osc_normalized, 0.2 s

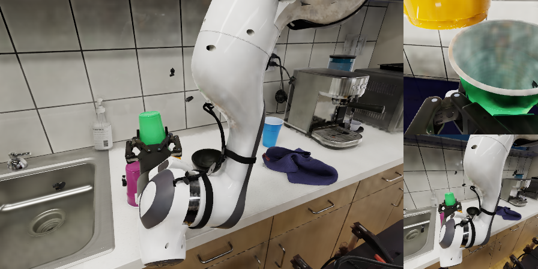R 602 270 204, 93 -19 31, 20 98 0, 73. Camera 46 371 451, 82 -38 -43, -42 -91 -1

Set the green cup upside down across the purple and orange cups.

[0.000, 0.002, -0.043, 0.000, 0.000, 0.000, -0.68]
